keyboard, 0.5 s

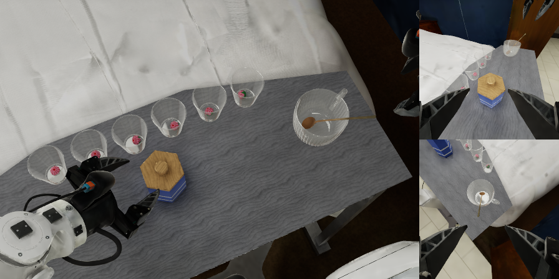R 335 780 400, -28 96 6, 30 3 95, 81. L -125 846 262, 57 58 58, 72 0 -70, 75. Camera 967, 0 93 37, 100 0 0

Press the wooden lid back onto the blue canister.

L> a52 r12 s25 z7
